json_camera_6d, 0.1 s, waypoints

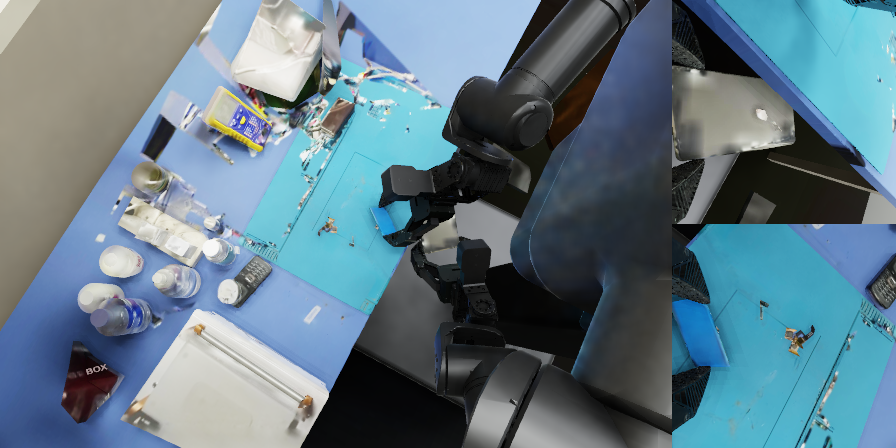R 95 -5 861, -48 28 83, -11 -96 27, 59. L 221 31 934, -7 -56 82, 100 -10 2, 81. Camera 869, 0 -18 -98
{"right": {"position": [0.095, -0.005, 0.861], "rotation": [-0.873, -0.039, -0.486, -0.105, -0.958, 0.265], "gripper": 0.059}, "left": {"position": [0.221, 0.031, 0.934], "rotation": [-0.066, -0.822, -0.565, 0.995, -0.095, 0.023], "gripper": 0.081}}

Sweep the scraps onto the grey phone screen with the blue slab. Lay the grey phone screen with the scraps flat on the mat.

{"right": {"position": [0.056, 0.018, 0.851], "rotation": [-0.849, 0.055, -0.525, -0.221, -0.940, 0.259], "gripper": 0.019}, "left": {"position": [0.218, 0.037, 0.933], "rotation": [-0.076, -0.822, -0.565, 0.994, -0.109, 0.025], "gripper": 0.040}}
